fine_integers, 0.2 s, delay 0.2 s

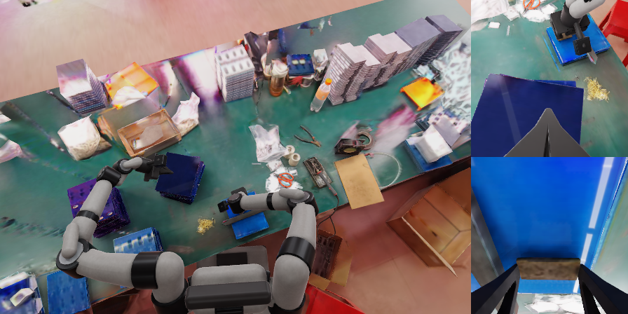R 347 -77 53, 5 -22 -97, 96 28 -1, 53. L 427 226 308, -6 -74 -67, -100 8 0, 0. Camera 48 -16 1354, 38 -2 -92, -5 -100 0
34730,-7667,5276,17718,23726,-2165,5321,42714,22621,30828,16456,-17821,7286,0

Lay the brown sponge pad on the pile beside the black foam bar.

35145,-7105,4701,17657,23823,-1902,5052,42701,22627,30800,16456,-17820,7274,0
